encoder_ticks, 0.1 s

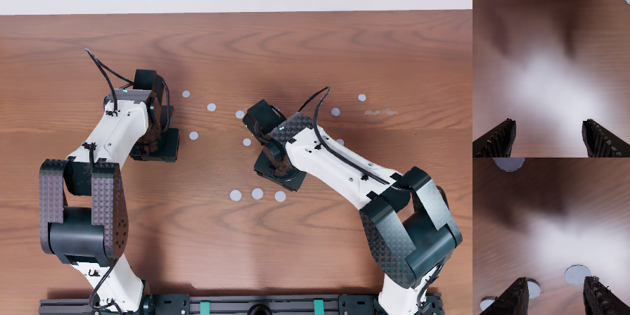R joints 37 111 76 -53 0 64, 286 -37 51, 2 2 -100, -46 -89 -3, 39. L joints -5 110 73 -54 1 0, 335 229 54, -2 0 -100, -7 -100 0, 38. Camera 30 25 906, 33 4 -94, 0 -100 -4
2472,3316,2917,1440,2044,2780,39,1995,3300,2878,1431,2062,2053,38

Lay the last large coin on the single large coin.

2401,3437,3120,1379,2063,2494,40,1995,3300,2878,1431,2062,2053,39
